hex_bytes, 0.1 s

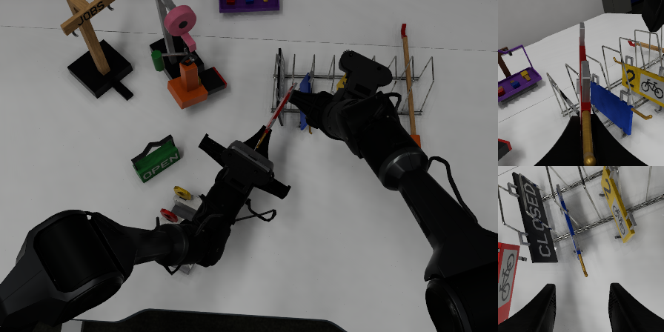R 132 779 430, -7 85 52, 91 27 -32, 36. L 24 822 415, 43 14 89, 84 28 -46, 5. Camera 954, 0 92 40, 100 0 0

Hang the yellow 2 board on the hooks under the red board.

82486188A7FB7A67ACA207FA7647A77D88017DFFFF
